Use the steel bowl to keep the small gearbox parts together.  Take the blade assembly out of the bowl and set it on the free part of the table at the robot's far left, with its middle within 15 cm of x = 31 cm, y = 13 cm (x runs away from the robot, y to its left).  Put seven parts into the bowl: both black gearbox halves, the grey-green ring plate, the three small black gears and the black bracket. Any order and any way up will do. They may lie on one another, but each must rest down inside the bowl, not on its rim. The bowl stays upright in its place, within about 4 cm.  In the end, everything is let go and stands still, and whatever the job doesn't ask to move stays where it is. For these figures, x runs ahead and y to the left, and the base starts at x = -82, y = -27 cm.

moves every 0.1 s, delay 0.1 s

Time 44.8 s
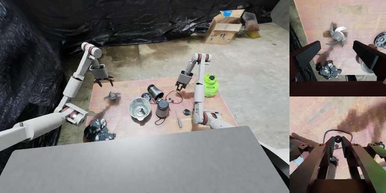C559 R561674372499600499591501459018e574634297 L423654367499600500599501510078e393617300 E494559

R414493471499499500490e468499490
R410490464e465497489
R407488456e464497487
R411486450e465496486
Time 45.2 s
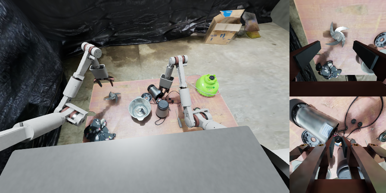C559 R523670356499600497591500459018e560633292 L423654367499600500599501510078e393617299 E494559

R421486448e467495486
R429485447e469494486
R440486450501499500490e473494487
R453488457502499499490e478495488
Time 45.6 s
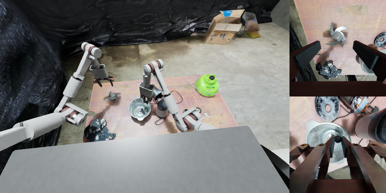C559 R493664334499600498591500459018e548631287 L423654367499600500599501510078e393617299 E494559

R468491468e484496492
R482494482e491497495
R493498493e497499498
R498499499
